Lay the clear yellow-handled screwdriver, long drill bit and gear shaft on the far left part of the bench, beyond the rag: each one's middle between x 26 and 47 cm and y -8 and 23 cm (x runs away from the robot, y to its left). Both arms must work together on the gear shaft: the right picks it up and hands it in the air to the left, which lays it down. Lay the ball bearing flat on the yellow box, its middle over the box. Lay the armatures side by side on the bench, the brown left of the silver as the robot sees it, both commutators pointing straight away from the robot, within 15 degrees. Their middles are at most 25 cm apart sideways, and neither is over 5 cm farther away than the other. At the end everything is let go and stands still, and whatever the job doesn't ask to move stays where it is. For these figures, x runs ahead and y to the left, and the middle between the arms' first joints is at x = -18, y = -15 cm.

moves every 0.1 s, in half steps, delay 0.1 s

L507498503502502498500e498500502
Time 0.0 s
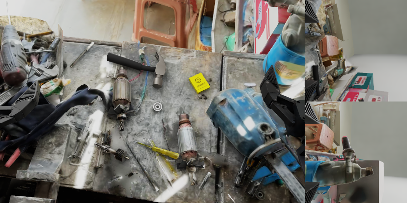C568 R570626324506525597600500494103e557657200 L425629323541529587590502457103e412651200

L525490513503504495500e497504513
L553482525506510490500e491506526
L581468535509516484500e486508540
L603460539510520479500e484510550
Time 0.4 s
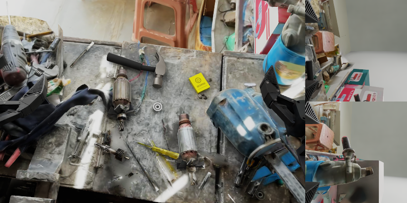C568 R570626324506525597600500494103e557657200 L435625327548522585588498452103e410652204

L623452539511522477500e485508561
L638450533509526474500e482506567
L650452522502528471500e480504576
L652458512496528472500e479500580
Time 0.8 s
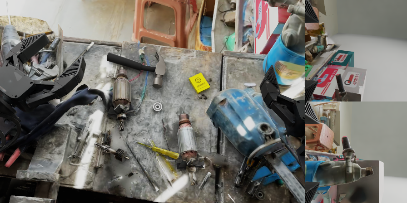C568 R570626324506525597600500494103e557657200 L461616334563508577577484438103e407653216

L654468501491528475500e479494582
L647486490483526479500e477490583
L639506480476524485500e477484581
L625530475470522492500e478480577
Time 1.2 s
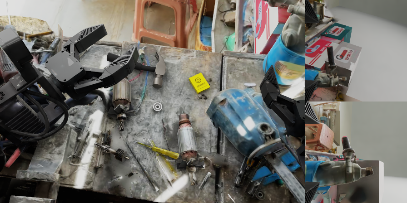C568 R570626324506525597600500494103e557657200 L490613332576505564561464430103e403651231

L610552470463518500500e477476575
L591572466461514509500e478474568
L572586464462512514500e480472560
L552594464463510518500e481472553
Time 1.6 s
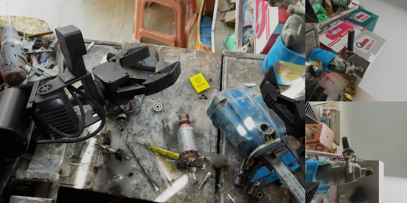C568 R570626324506525597600500494103e557657200 L509627325582524552556446437103e399647244

L532596466463506520500e481472545
L516590470470502521500e483474536
L505578474476502520500e486478528
L499560478481502516500e491484523
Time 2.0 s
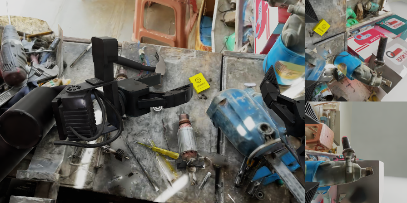C568 R570626324506525597600500494103e557657200 L513645318578546542562441449103e396642251

L496536491490500510500e495490513
L499514496e497496507
hold
hold
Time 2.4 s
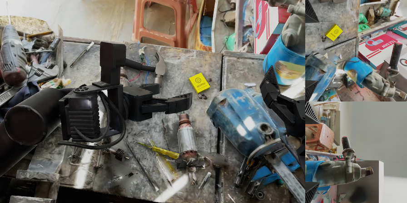C568 R570626324506525597600500494103e557657200 L513649317576551540565442451103e395640254

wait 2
L496474491494498510493
L491450477489494517493
L496424472494492520487
L497428468491492523490
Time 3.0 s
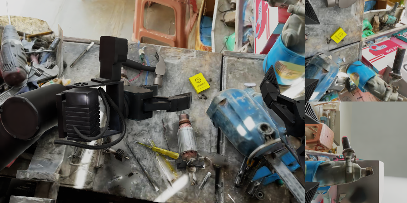C568 R570626324506525597600500494103e557657200 L510644313567563539574447459096e398638261

L502442463489490525485
L500458463490484527489
L503484458490484527487e480372607
L491506469494482530491
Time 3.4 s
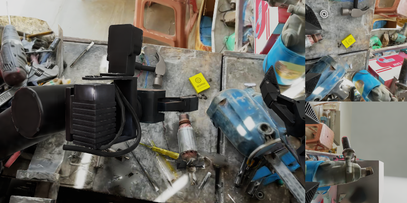C568 R570626324506525597600500494103e557657200 L510637304550579537587457475080e404626276

L485528479497480533495
L489538476497480533500e542326587
L489548478497480531490e569348571
L493550479498480529490
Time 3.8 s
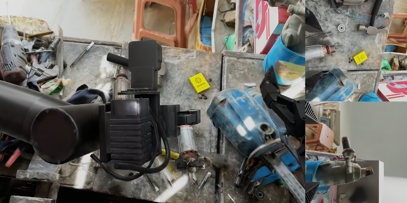C568 R570626324506525597600500494103e557657200 L507647299525590536597475494073e409599292

L491554475495480526492
L490556472493478524500
L481552467488474521487e587454516
L476548464487472517488
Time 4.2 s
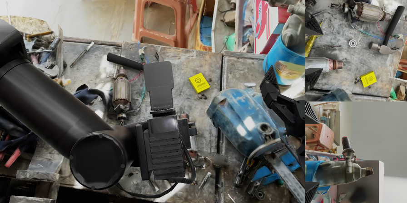C568 R570626324506525597600500494103e557657200 L503659293503595532599492514063e424586299

L470536464486470509483
L462532455481470506489
L458520456482472502486
L461510461485476497490e487502499
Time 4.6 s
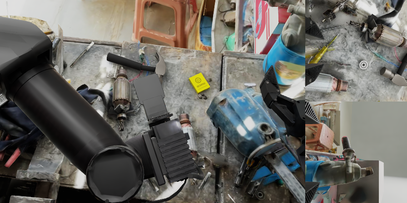C568 R570626324506525597600500494103e557657200 L496664286492598521593500536045e430585300

L466504468487480497494e481498498
L485498487495490497500
L490496490497492495492
L485496487495492495492
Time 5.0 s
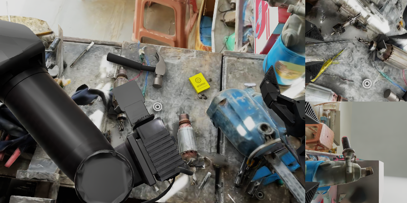C568 R570626324506525597600500494103e557657200 L490665282492599514589500546037e427585299

L484496485493492495494
L487498487495492497500
L489498488495492497500e489502498
L492498490495494497500
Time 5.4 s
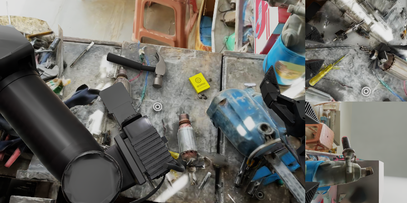C568 R570626324506525597600500494103e557657200 L487665280493599510586501551032e424587299

L494496493497496497500
L494498491497496497500
L494498491497496497500
L497498495
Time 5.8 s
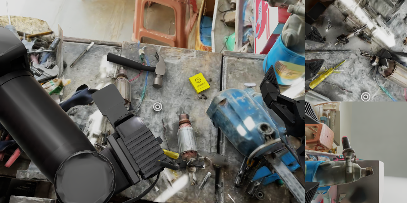C568 R570626324506525597600500494103e557657200 L486664279495600508584500554032e422587299

hold
hold
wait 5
L504528499
L506552499
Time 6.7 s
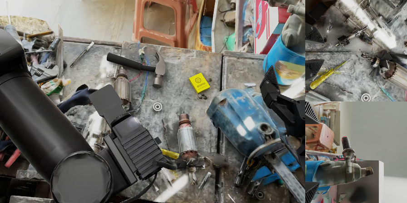C568 R570626324506525597600500494103e557657200 L486665279497600508584498554032e421589298

L499546496
L497538495
L500536500
L498538498
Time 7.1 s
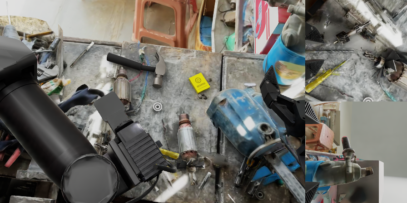C568 R570626324506525597600500494103e557657200 L486674278496600508584499554032e422593298

L500532498
L500522498
L500516498
L500516500
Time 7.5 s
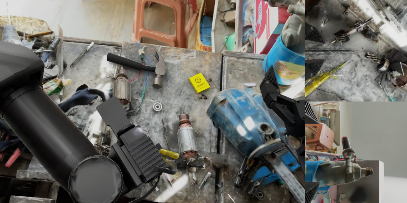C568 R570626324506525597600500494103e557657200 L487678278496600507584499554032e423596298

L498516500
L498516500
L498514500
L498514500
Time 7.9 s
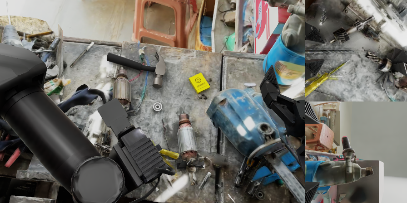C568 R570626324506525597600500494103e557657200 L486681278496600507584499554032e423597297

L500512500
L500508500500498502468
L500504500500500502468
L500502500500500500478
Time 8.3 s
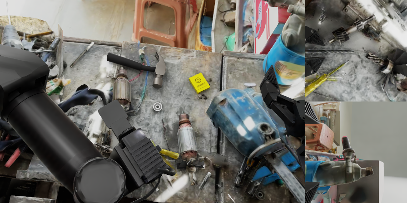C568 R570626324506525597600500494103e557657200 L487682278496600507584500555006e423598297

L498502500500500500495
L498502500500500500494
L498502500500500502494
hold
Le496506499
Le493506497
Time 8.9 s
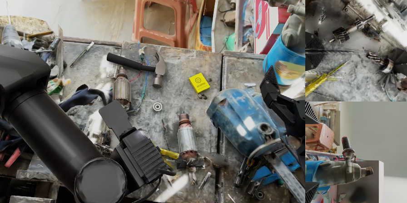C568 R570626324506525597600500494103e557657200 L487682278495600508584500554006e423598297

hold
hold
hold
L498474498
L498446498
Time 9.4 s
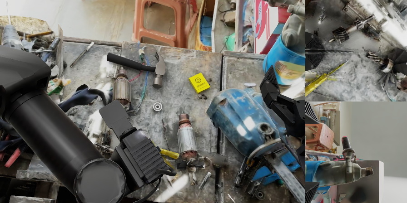C568 R570626324506525597600500494103e557657200 L486681277494600507584502555006e423597297

L505424505
L508422508
L506422511
L505422513
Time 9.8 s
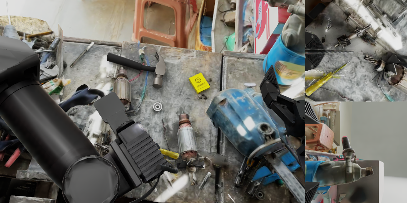C568 R570626324506525597600500494103e557657200 L485668277494600506584502555006e422591298

L502428526501496496494
L498436539501494496494
L492454559503488497494
L491468570504486499494
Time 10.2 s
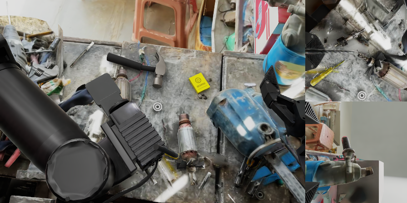C568 R570626324506525597600500494103e557657200 L485657283494600506582501557006e416585297

L487488572502486500494
L486498575502486498494
L483506573502484498494
L483508571502484500494
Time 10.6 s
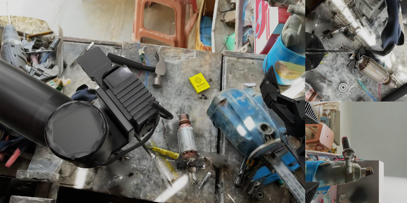C568 R570626324506525597600500494103e557657200 L482656297494600506576500565006e409583295

L482508569502486500494
L480508568500486500494
L476510567500486500494
L476508569502486500494
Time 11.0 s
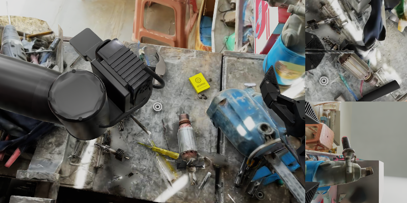C568 R570626324506525597600500494103e557657200 L478659310494600505570501571006e405585294

L474508567502486500494
L471508566500486500494
L469508564500486500494
L467508565502484500494
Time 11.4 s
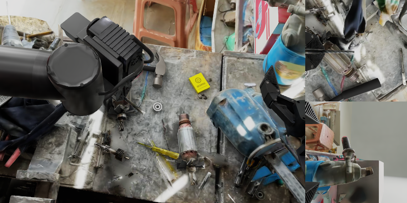C568 R570626324506525597600500494103e557657200 L473661323493600505564501577006e402586292

L465508563502484500494e489518494
L462508561500486502494e490520494
L459512558500486500494
L459510558500486500494
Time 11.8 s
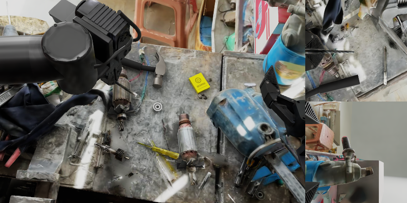C568 R570626324506525597600500494103e557657200 L466664334493600504556500583006e400588291

L455508557500486500494
L456508559502486502494
L453510557502486502494
L455510555500488500494
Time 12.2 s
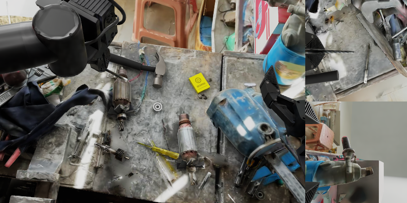C568 R570626324506525597600500494103e557657200 L457666346492600504548500587006e399590291

L456516553500486500494e502524498
L456522553502486502494e506528501
L477520526498492500494
L485524518498496500494
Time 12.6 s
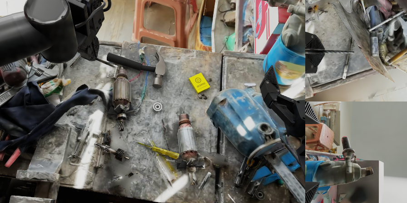C568 R570626324506525597600500494103e557657200 L449670354492600503541500591006e399593290

L488528521500496500494
L484532520
L490518510
L495516503e503522497
